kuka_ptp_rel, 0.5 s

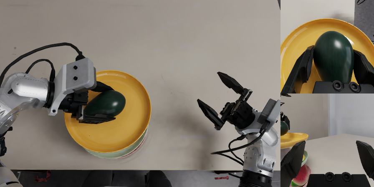R joints -5 -41 -12 9 61 -1 69, 294 -192 218, 54 77 35, 82 -57 -2, 81. L joints -57 59 -13 -27 -61 74 -51, 240 30 231, 10 -81 -57, -99 -13 2, 57. Camera 89 -42 685, 37 2 -93, 6 -100 0

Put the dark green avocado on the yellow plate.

R: GRIP(82.2)
L: PTP_REL {A1 5.76, A2 -0.02, A3 -0.84, A4 -2.76, A5 2.60, A6 -4.39, A7 0.58}
L: GRIP(45.3)
